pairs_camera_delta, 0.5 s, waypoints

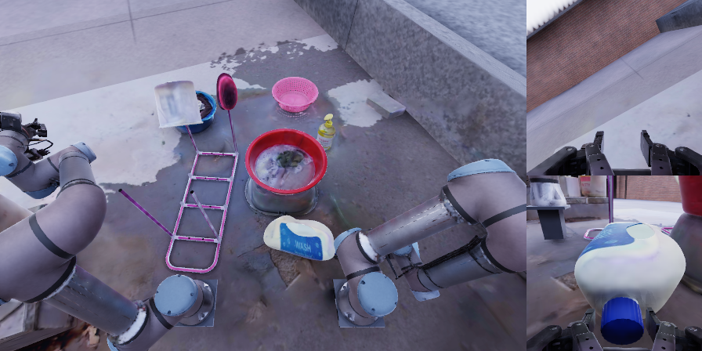R 330 338 1126, -86 15 49, 16 -83 54, 63. L -853 -196 892, -44 -52 73, 83 7 55, 48. Camera 1215, -3 -54 -84

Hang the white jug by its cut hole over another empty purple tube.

R: position x=-3 y=-1 z=-1 rotation rx=+0.0 ry=+0.1 rz=+0.0 grip=-57 | L: position x=+0 y=+0 z=+0
